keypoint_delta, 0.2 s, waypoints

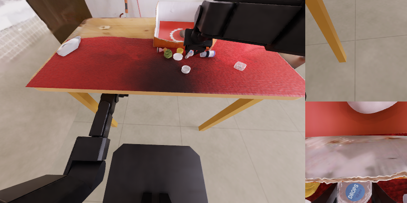R 175 273 423, 5 92 38, 99 0 -14, 31. L -220 496 407, -3 50 87, 99 15 -5, 99. Base. Camera 286, 0 86 50, 100 0 0

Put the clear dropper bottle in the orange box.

R498483492518502493484502498 B500500500
